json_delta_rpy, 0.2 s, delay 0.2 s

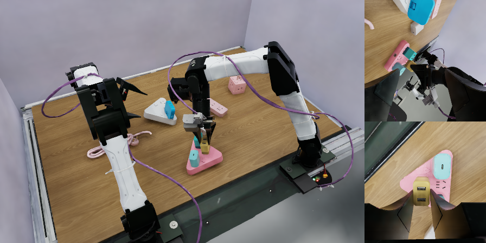R 183 11 104, -58 26 -77, 61 76 -21, 25. L 389 160 169, 3 -83 -56, 33 -52 79, 78. Camera -342 371 837, 62 -33 -71, -46 -89 1

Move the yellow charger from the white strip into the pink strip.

{"right": {"position": {"x": 3.4, "y": 4.7, "z": -2.7}, "rotation": {"roll": -0.6, "pitch": 0.0, "yaw": 0.1}, "grip": 0.15}}
